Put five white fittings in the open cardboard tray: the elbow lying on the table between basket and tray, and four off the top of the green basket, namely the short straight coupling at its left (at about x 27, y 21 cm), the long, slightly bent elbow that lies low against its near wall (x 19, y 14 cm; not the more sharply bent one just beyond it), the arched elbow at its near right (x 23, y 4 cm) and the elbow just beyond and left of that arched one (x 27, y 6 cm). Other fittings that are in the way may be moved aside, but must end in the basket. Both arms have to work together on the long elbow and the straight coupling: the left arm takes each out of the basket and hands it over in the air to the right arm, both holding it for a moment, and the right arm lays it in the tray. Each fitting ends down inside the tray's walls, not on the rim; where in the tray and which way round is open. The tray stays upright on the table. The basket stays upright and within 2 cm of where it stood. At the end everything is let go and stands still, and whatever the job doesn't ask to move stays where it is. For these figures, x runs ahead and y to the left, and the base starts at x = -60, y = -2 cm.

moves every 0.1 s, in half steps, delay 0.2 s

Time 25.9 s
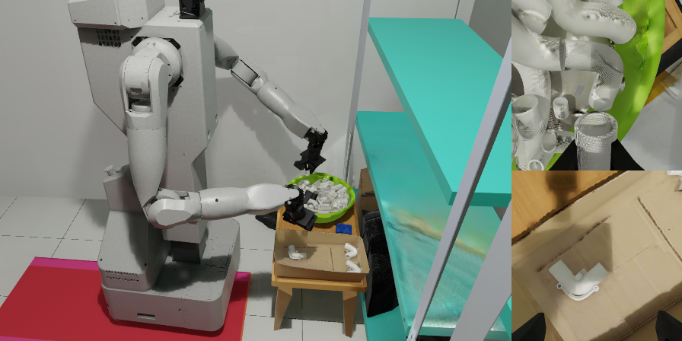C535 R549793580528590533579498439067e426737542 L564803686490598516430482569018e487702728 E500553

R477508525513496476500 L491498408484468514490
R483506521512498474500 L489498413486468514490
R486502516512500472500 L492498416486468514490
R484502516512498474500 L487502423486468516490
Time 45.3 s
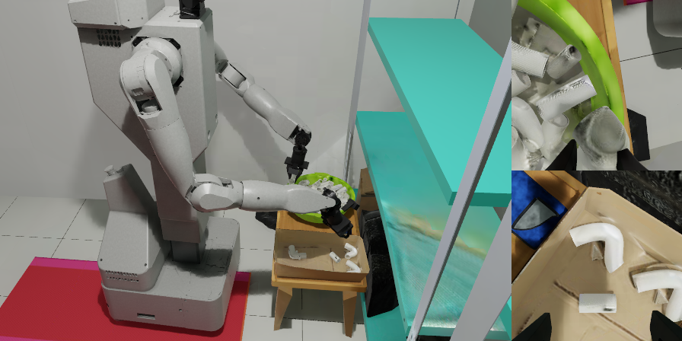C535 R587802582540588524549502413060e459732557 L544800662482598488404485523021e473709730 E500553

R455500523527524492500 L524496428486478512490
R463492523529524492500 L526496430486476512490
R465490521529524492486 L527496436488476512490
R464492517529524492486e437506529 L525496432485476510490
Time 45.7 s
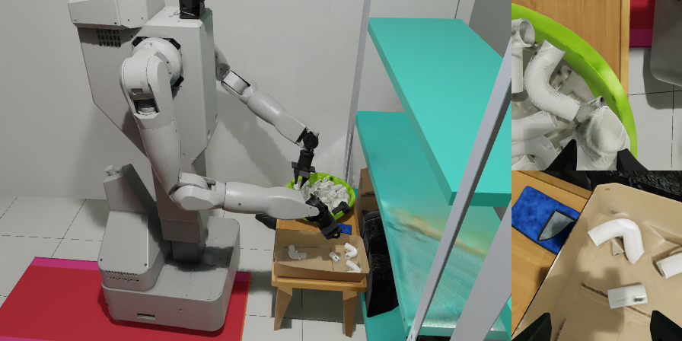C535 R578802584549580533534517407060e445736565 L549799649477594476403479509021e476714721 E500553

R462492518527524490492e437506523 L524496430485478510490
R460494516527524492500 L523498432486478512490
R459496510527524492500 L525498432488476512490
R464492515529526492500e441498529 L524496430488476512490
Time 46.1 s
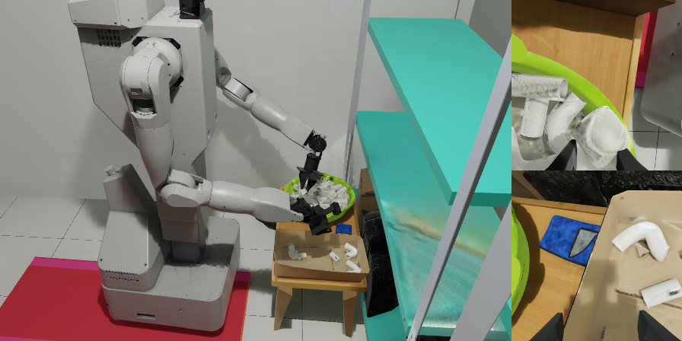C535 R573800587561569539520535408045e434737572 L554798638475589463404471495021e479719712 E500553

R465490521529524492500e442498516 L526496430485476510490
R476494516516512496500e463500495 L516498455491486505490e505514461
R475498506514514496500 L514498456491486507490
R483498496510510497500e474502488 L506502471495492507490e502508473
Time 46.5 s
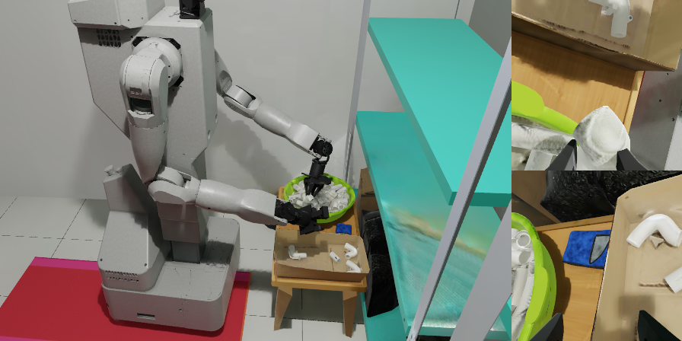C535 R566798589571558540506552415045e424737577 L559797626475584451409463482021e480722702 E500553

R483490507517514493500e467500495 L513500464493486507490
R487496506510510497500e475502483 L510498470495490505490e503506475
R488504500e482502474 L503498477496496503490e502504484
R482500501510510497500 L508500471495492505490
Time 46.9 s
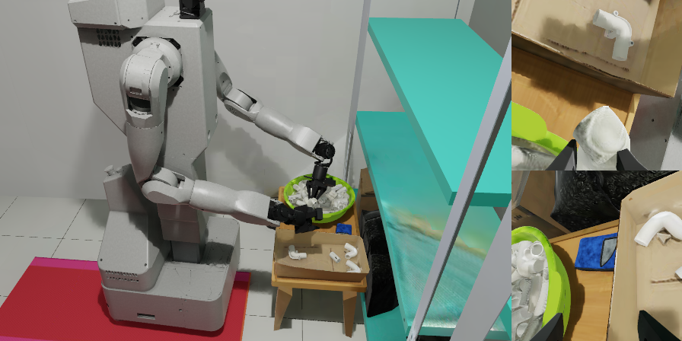C535 R564796590576551539501560420045e418737576 L562797621476581446412458476021e481724697 E500553

R487496496509510495500e478500485 L510500474494490503490e501506476
R480494503515514494500e469498496 L516498457491486507490
R481496511512508496500e475500483 L507500467495490505490e502506471
R474498504516514496500 L514498454491486507490
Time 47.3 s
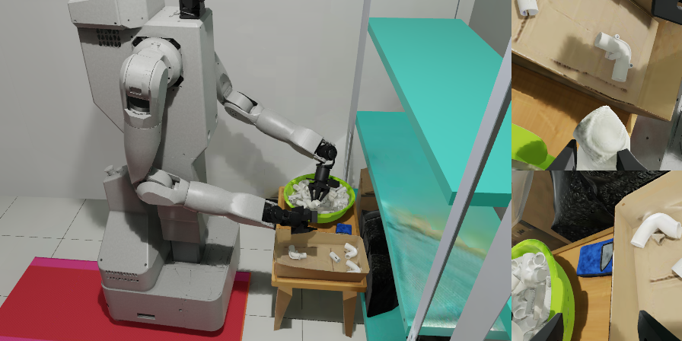C535 R561796589580547536497565424045e414737574 L564796616477578442415454473021e481725692 E500553

R484498498510510499500e478500485 L508498471495490505490e500506474
R479494507516514496500 L515498462493486507490
R485496508512508496500e479498483 L508500471495492505490e500506472
R479492507515514494500e471496494 L513496452491486507490
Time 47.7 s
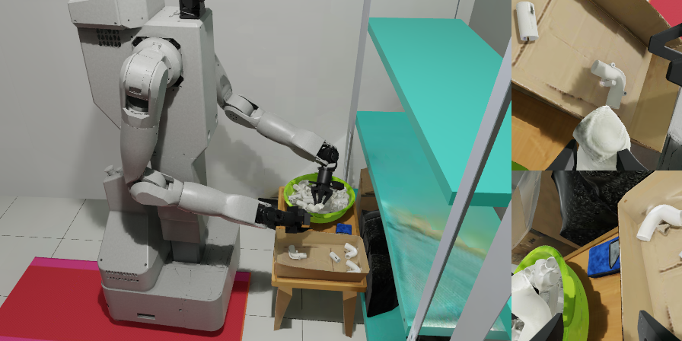C535 R557796590584542534492572431045e409737573 L566795610479574436420450468021e482727686 E500553

R484498502510510497500e479498481 L508500469495490505490e500506472
R482500501514512496500 L510496458491488505490
R488500504508506499500e487500482 L504502473495494505490e499504476
R489498506510510497500 L508500473495490505490
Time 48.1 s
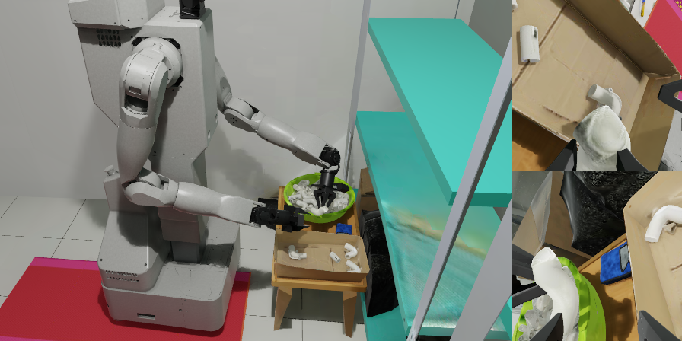C535 R554794591588536530489579439045e405736572 L569794603482570431424445464021e482728680 E500553

R492500503506506497500e493500477 L505500479496494503490e499502482
R490500503510508497500e490500483 L504500473495492505490
R492500503506504499500 L503502481498494502490
R504504501 L505500477497494505490
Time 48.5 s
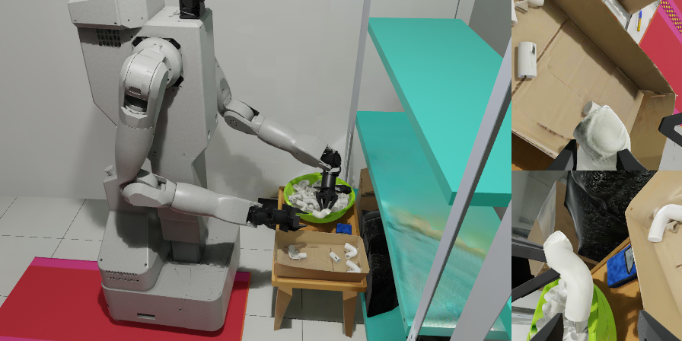C535 R553794592591531527487583446045e403736571 L571794600484568428428442462021e482728676 E500553

R511504507502502500500 L505500477497494505490
R515504506e516504482 L506498475495492505490
R515500508504502497500e517506477 L505500479496494503490
R518496510 L503500479496494503490
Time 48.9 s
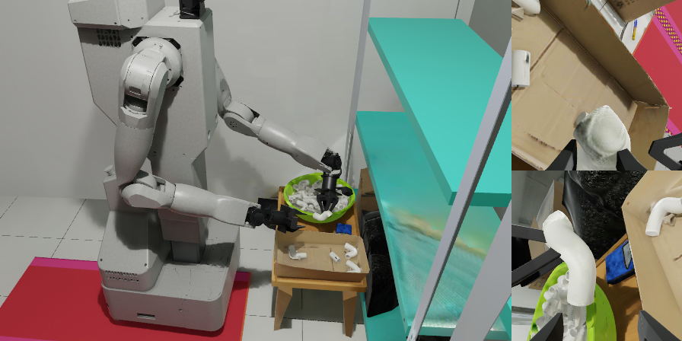C535 R552796592591532526485584448045e402736569 L572794596485565426431439460021e482729673 E500553

R516500498502502498500 L503500481496494503490
R514502500 L503500481496494503490
R512500502e514504484 L502502486
R508498501e509502480 L499502490
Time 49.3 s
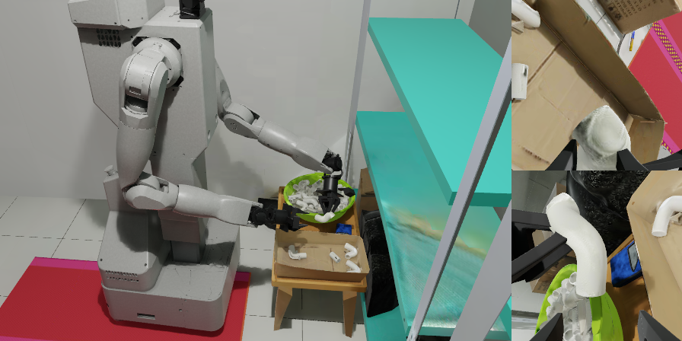C535 R554796594592531526486585449045e405737567 L573793593488563424434437459021e482729670 E500553

R506494501 L497502494
R503498495
hold
hold
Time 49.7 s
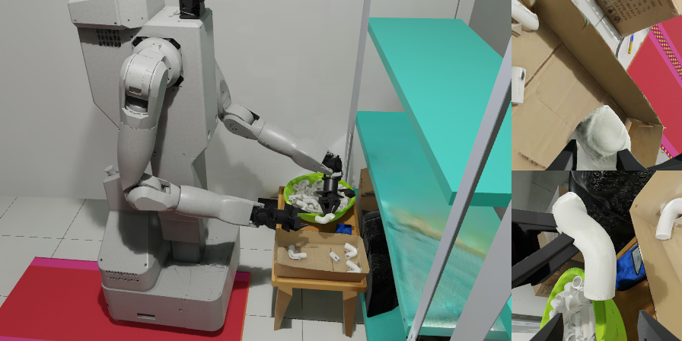C535 R556795595592529525487586450045e406737566 L573794592488563423435437458021e482729669 E500553

hold
hold
hold
hold
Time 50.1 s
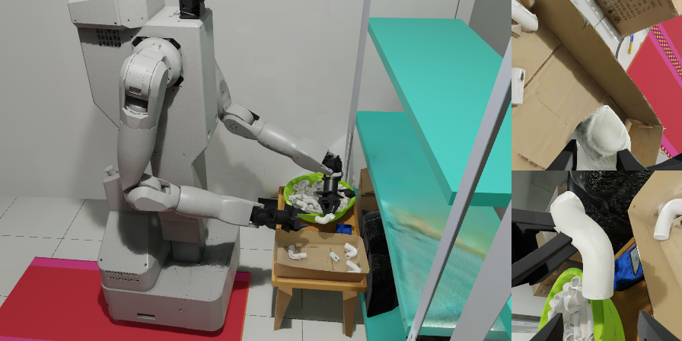C535 R556796594592529525486586450045e407737565 L573794591488563423435437458021e482729669 E500553

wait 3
R521504503
R537508505
R546506508500498498500
R540500508
R530500510e533502489
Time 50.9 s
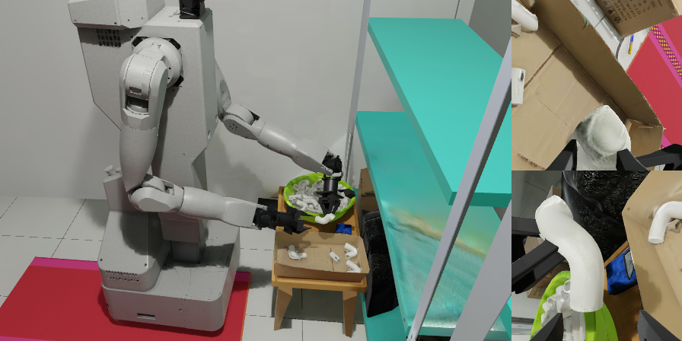C535 R559798593592531525485585449045e410738565 L573794591488563423435437458021e482729669 E500553

R521502509e526502486
R516502512
R516504500
R516504500
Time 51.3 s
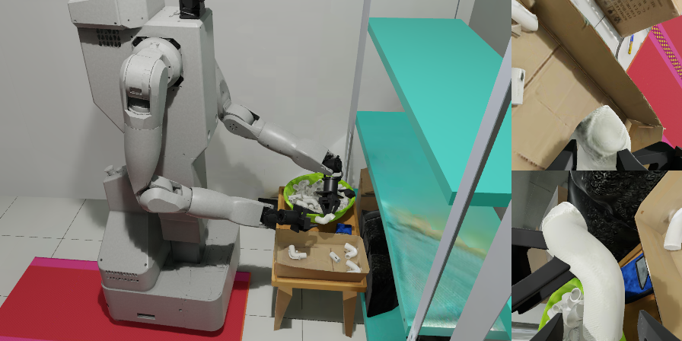C535 R565798597592529527488586450045e417738564 L573794591488563423435437458021e482729669 E500553

R517504504
R515502504
R508500503500500498460e510500488
R503496504500500498460e505500489
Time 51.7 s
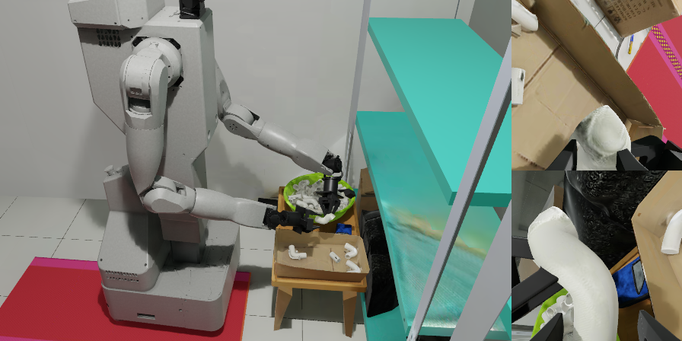C535 R567800596592530526487585449045e420738564 L573794591488563423435437458021e482729669 E500553

R502498502500500500468
R500502498500500502479
R498502500500500502479
R498502502500500502479
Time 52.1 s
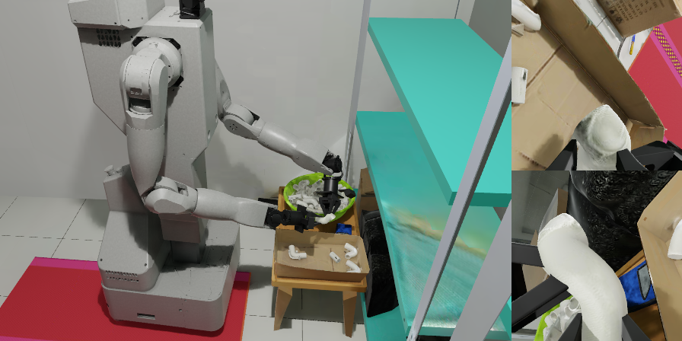C535 R569799597592528526488585449021e421738563 L574794592488563424435437457021e482729668 E500553

R498502502
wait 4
L502498500500500500525
L500500500500500500525
L500500500500500502521
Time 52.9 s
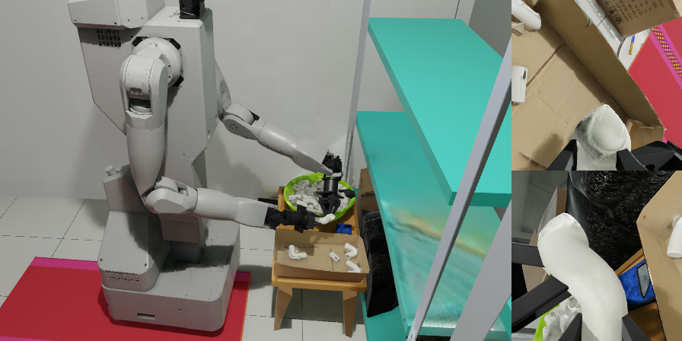C535 R569799597592529526488585449021e421738563 L574794592488563423436436457022e482729668 E500553

R501496504501498496481
R500496502501498496481
R500498500500500498481
R500496500
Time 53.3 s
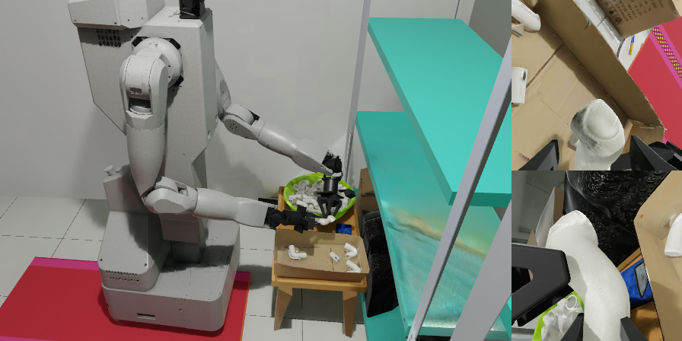C535 R568799597592530526487585449019e421738563 L574794592488563423435437458043e482729668 E500553

L503484518
L505470536
L507464548
L509472561
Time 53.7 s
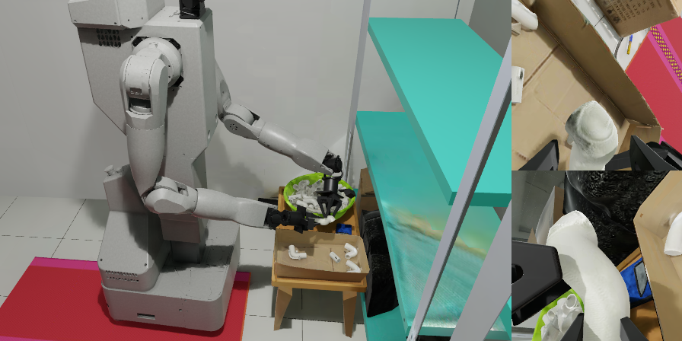C535 R568799597592530526487585449019e421738563 L573792592487563423436436458043e482729669 E500553

R502502488489494510490 L503484560506500497500
R503504475476488518490e509500450 L494494553511504494500
R505504461471484520490e513500437 L487502548517508492500
R512498454468484519490 L487506548521510489500
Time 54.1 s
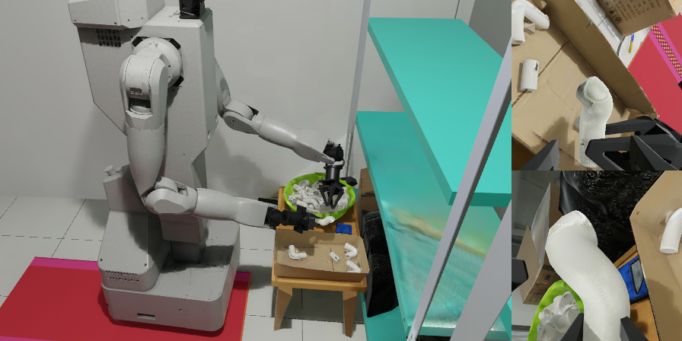C535 R568801596590535527484582446019e421739561 L576786601489564424434438457043e482728677 E500553

R510498458471484520490 L487510552520510487500
R511496462471484520490 L488512554520510487500
R508498469471484520490 L486514555523510489485
R507500467471484520490 L485514553523510489485
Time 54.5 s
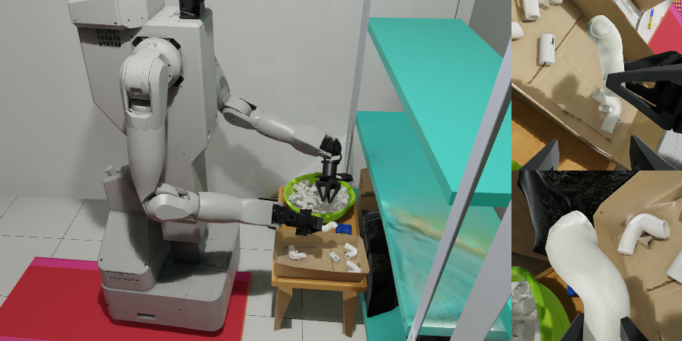C535 R568802588580554526479566428019e424738551 L573786609488574434427449456043e480728685 E500553

R507500467471484520490 L487510550523510489492
R509500464471484520490 L489512552520510487500
R511498464470484518490 L489512552520510487500
R511498466470484518490 L485512553523510489500
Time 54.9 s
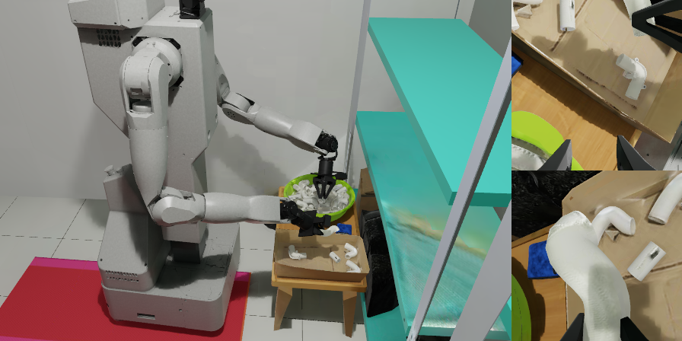C535 R569804582567570522479547414019e430738545 L570788618491584446420462455027e479726693 E500553

R509500466471486520490e541492488 L485512553523510489500
R508502469471486520490 L487510552520510487500
R506508473471484520490 L487510552520510487500
R505510479471484522490 L485512553523510489500
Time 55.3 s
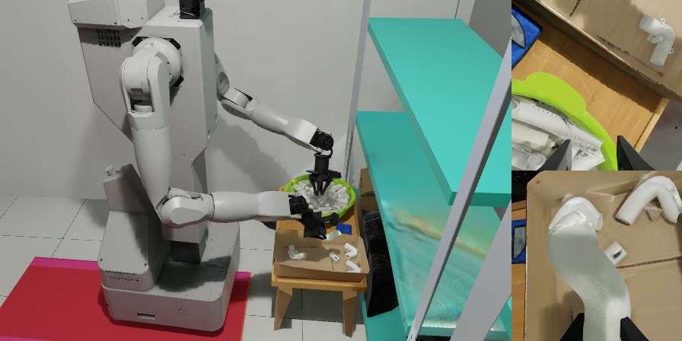C535 R570804576554583513484526405020e438736541 L568790627495591459413475456027e477724701 E500553

R508514473473486520490 L487512550523510489500
R510518470474488518490e557482476 L489510550520510487500
R508540475483492510490e550482471 L491508548519508489500
R509558478494496503490 L488508542517508492500
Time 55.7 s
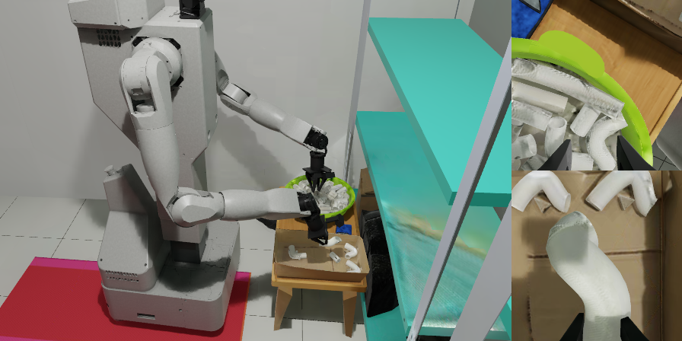C535 R569808571541591501491505401020e446735540 L566792635501596473409489460027e476722708 E500553

R511564466 L489508536515506492500e482500513
R498574474 L492508531513506492500e481504507
R497576494 L490514528513506494500
R500572498 L487516520513508494500
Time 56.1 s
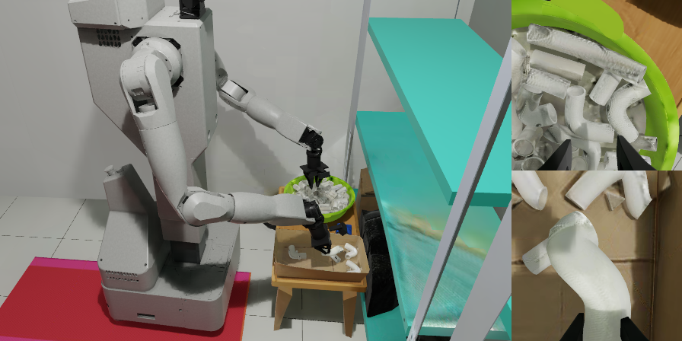C535 R571818567538592498494501400020e453732538 L565793644508599485407502464027e474720712 E500553

R505552507 L497524523511508494500
R509536507 L506532529509504495500e486510490
R509516505500500500521 L513540522508502497500e486518474
R507504503498500500521 L509544509
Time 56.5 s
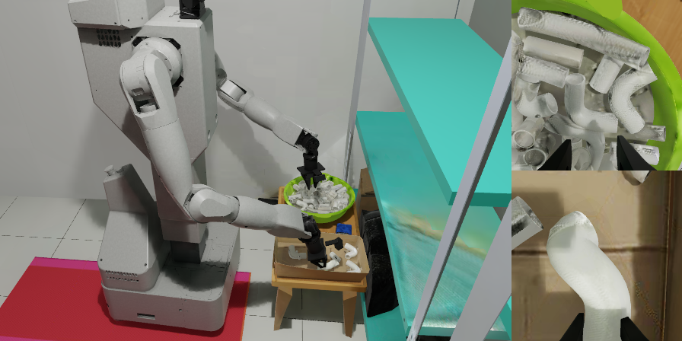C535 R569833566537593497494500400020e457732540 L564796646510599492405507470027e472721713 E500553

R502500502498500500518 L498542486
Re505496491 L500522488
Re505496489 L506514497
R502496498 L510514501e491514477
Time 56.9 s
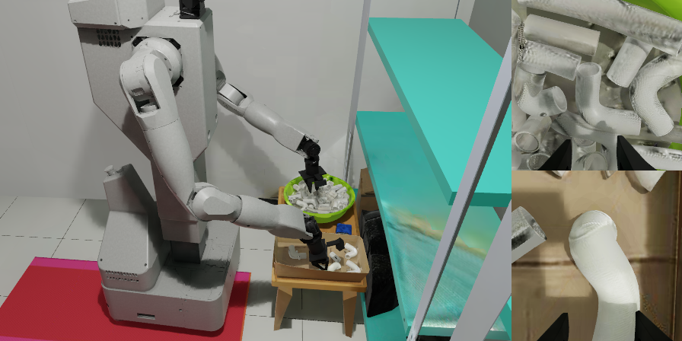C535 R570834567537593498494500400038e459731542 L566804650510599495405509470027e471723709 E500553

R503496495 L510516501e490516473
L503518492
L492522489
L497520496
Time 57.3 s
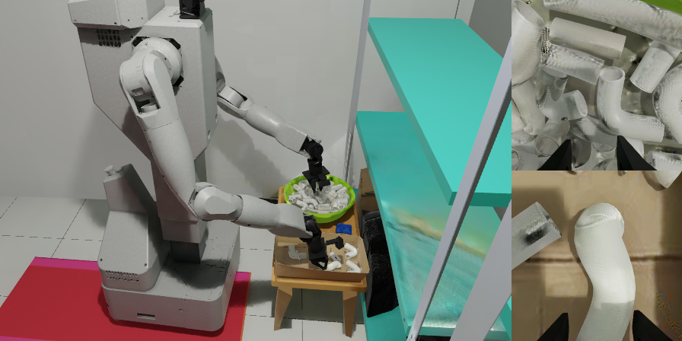C535 R570834569537593498495500400039e460731541 L570805650513599495405511470027e471725705 E500553

L502516498
L502510498e492508485
L500504498e490508487
hold
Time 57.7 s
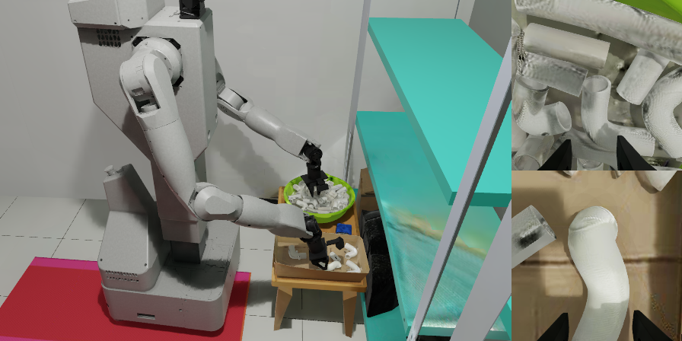C535 R571834568537593497494500400039e460731541 L568809649511599495405509470027e471726703 E500553

L493504497
L492504497
L495504497
L496502499
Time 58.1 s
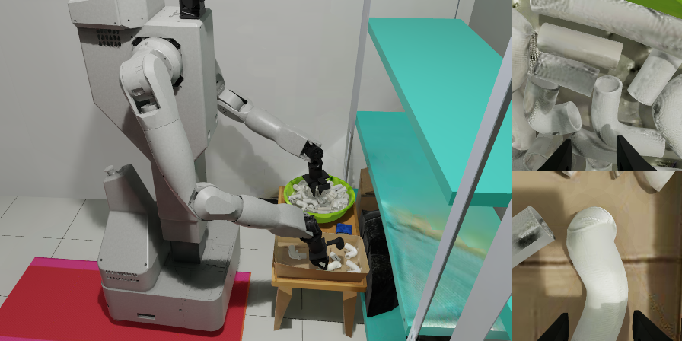C535 R571834568537593497494500400039e460731541 L570809650512599495405510470027e471727701 E500553

hold
hold
hold
hold
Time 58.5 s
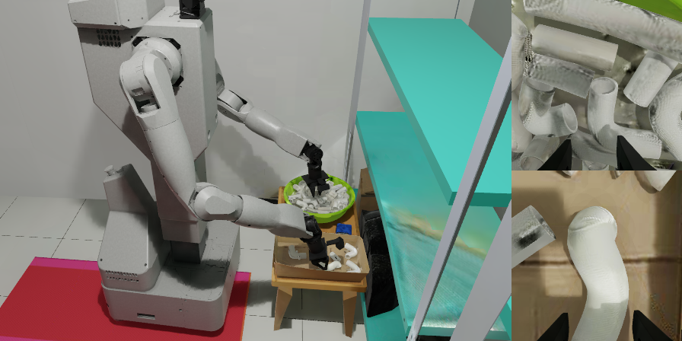C535 R571834568537593497494500400039e460731541 L569809649512599495405510470027e470727701 E500553

hold
R498478500 L494520499
R500456500 L489542495498502498500
R498436502 L489546493
R497428496 L489542493
R491434495 L499532496
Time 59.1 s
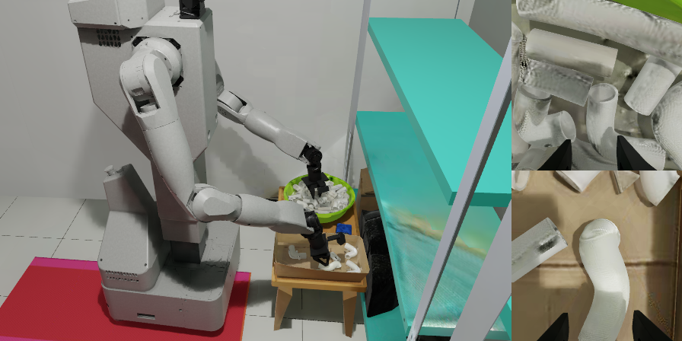C535 R572827569538592497495499400039e458731539 L569813649513599494405510471027e470728700 E500553

R489436492 L505524495e498510470
R488434488e478496459 L506520497e498510470
R488436486e483492454 L501522494
R484444460499500496500 L495516493
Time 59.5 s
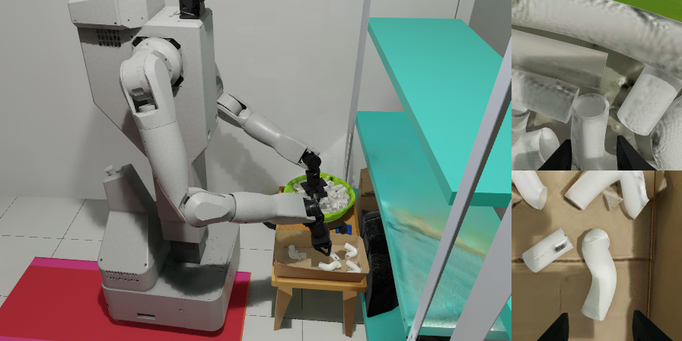C535 R571813568538593497494500400039e453731534 L569819649513599494405511471028e469729696 E500553

R476450447499500492500 L495508497
R466462446499502492500
R459474439497504494500 L502500500500500500473
R458478435497504494500e453480428 L502500500500500500473
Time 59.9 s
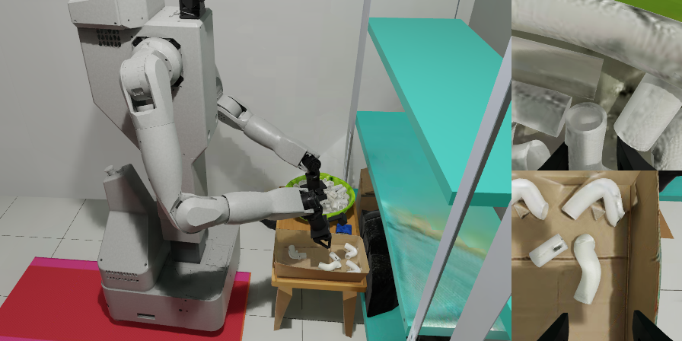C535 R570800563542591498494501400039e448730524 L568822648512599494405509471028e469730693 E500553

R463476437499502492500e459474423 L502498500500500500483
R463476426497502492500 L500500500500500500484e494504489
R467472426497504490500 L502500500500500500484e492506487
R465476436499504492500 L499500496
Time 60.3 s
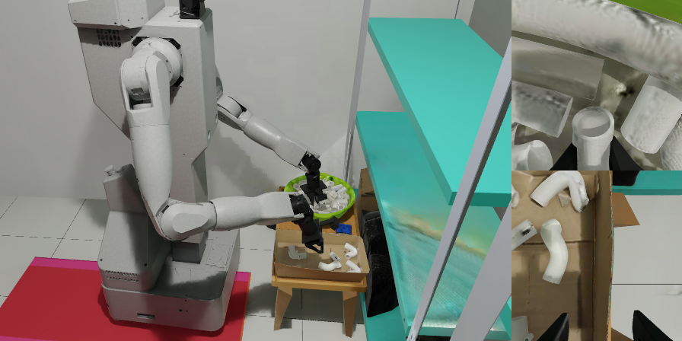C535 R562796551546589496492500400039e439727512 L569821648512599494405510471018e469730693 E500553

R459478441499502494500 L493488497
R459478439499502494500e453464438 L498474502
R465474436501502492500e457462437 L503468504
R466472430499502492500 L505464509
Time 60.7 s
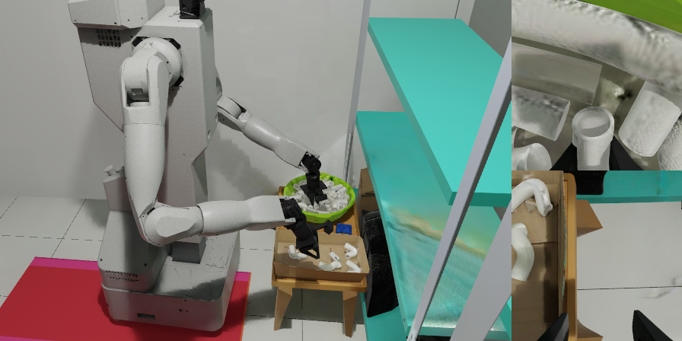C535 R556790539551586494489499401039e430723502 L568821647511599493405509471018e468731692 E500553

R467474436497504492500 L506462511
R467482450499502494500 L503466510e488502504
R473490465 L503474510e487504496
R483496482 L501476506
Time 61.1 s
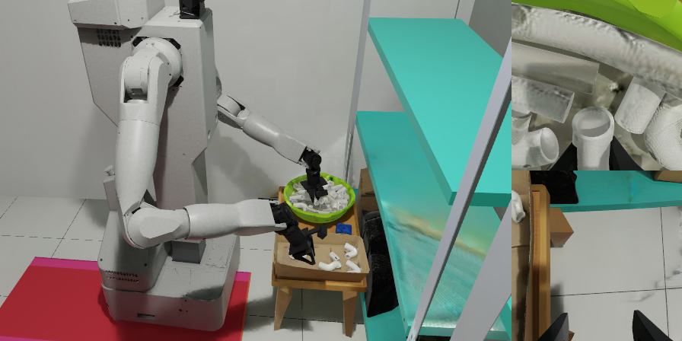C535 R551784526556582492486499401039e423716492 L568814646511599493405509471018e467730695 E500553

R495498493 L498474498
L500472500
R501498504 L505474505
R501498504 L506480511e489504493
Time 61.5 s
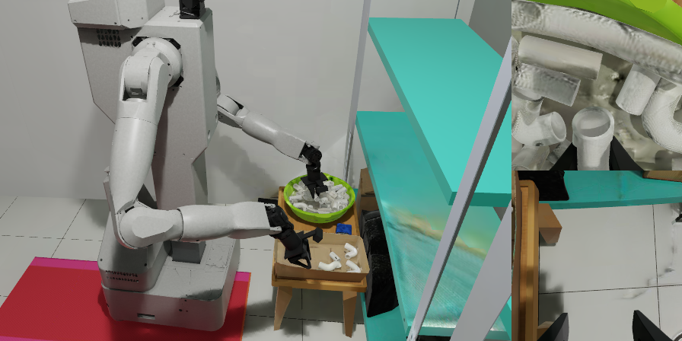C535 R548784522556582491486499401039e420713488 L568809646511599493405509472018e466730695 E500553

R501498504 L504482512e486506488
L503484506
L495484493
L497486496
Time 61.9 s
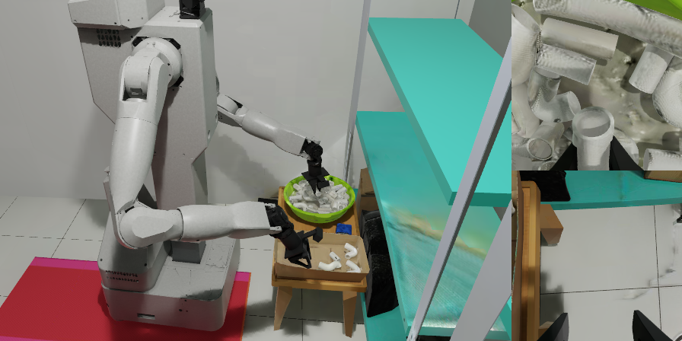C535 R548784523557582492486499401039e420713489 L569805650512599495405510471018e465730696 E500553

L503490504
L503496506e492506487
L503498506e492506487
L503500504
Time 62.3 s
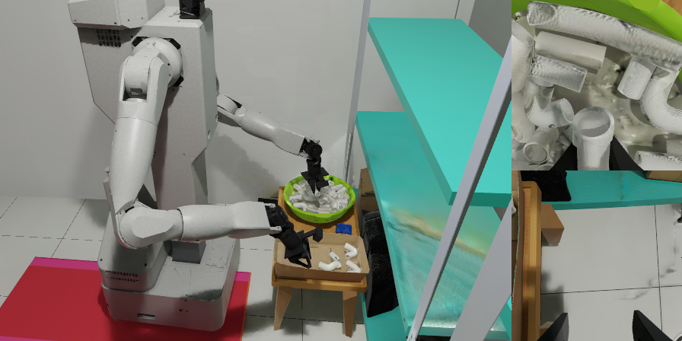C535 R548784523557582492486499401039e419713489 L568804647512599493405509472018e465730696 E500553

hold
hold
L502498502
hold
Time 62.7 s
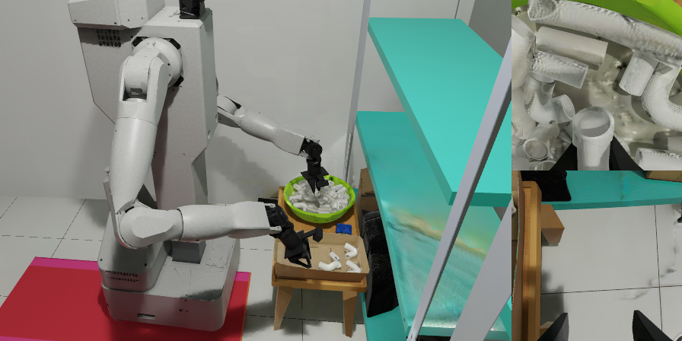C535 R548784523557582492486499401039e419713489 L568804648512599494405510471018e464731695 E500553

hold
hold
L500498472502504500490
L500498441502508498490
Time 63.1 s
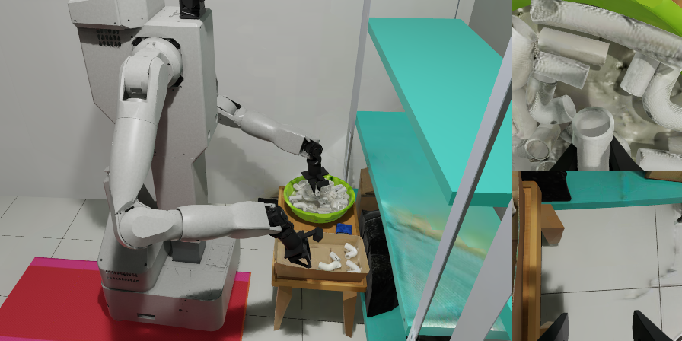C535 R548784523557582492486499401039e419713489 L569803648512599494405510471018e464731694 E500553

L501498419500510500490
L506494414498510498490
L513490421500510498490e514508441
L512492426500510498490e512508440
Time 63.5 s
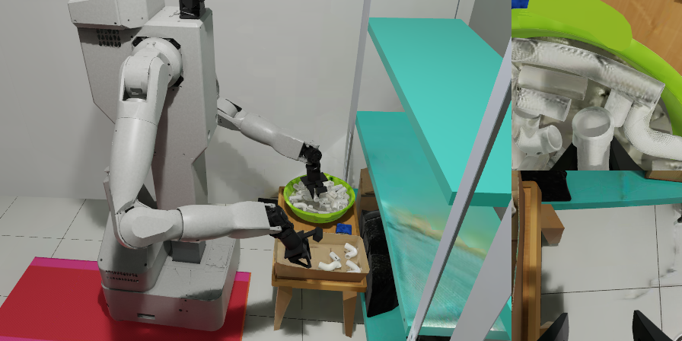C535 R548784523557582492487499401039e419713489 L567804637511599494403509477018e465732689 E500553

L505496419498510498490
L502496413498510498490
L507496420500510498490
L511494424500510498490
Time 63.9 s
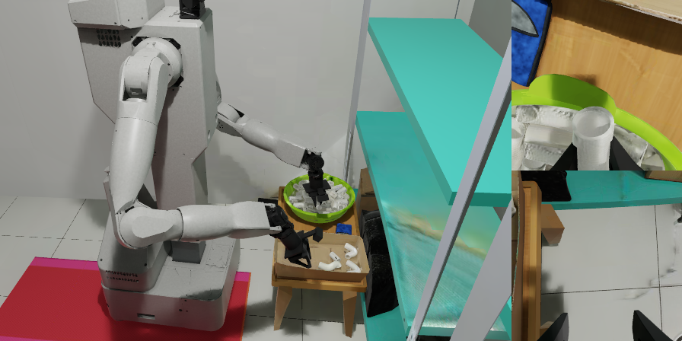C535 R548784523557582492487499401039e419713489 L567804623512599493402510484018e468733679 E500553

L511490424500510498490e518498439
L509492424500510498490e513498436
L504496415498510500490
L502496415498512500490
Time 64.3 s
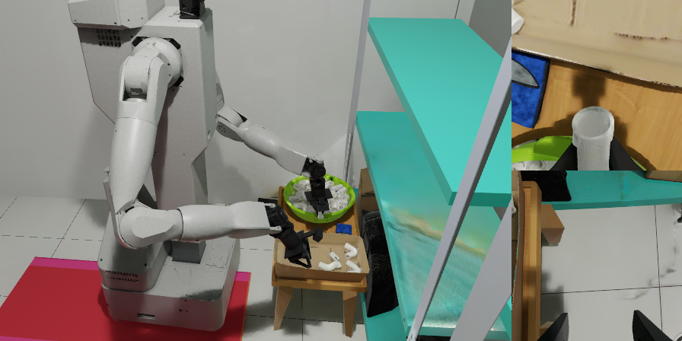C535 R548784523557582492487499401039e419713489 L569804609513599493401512491018e471733670 E500553

L507494420500512498490
L510514432500510498490
L510536440500508498490
L503542451
